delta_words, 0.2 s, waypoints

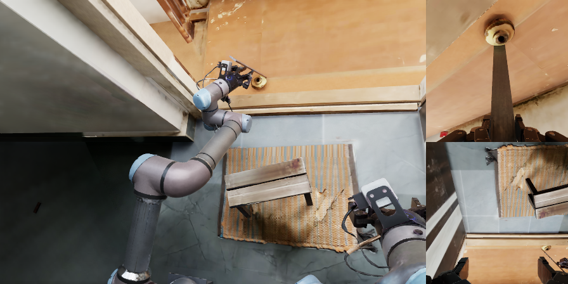R 134 693 65, 5 87 49, -99 -1 11, 88. L -241 1141 709, 53 53 66, -69 -18 70, 34. Camera 1380, -32 90 30, 94 34 0

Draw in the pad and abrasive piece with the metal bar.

L left 28 up 8 near 21 tipnear 2 cw 2 tipleft 2 close 34
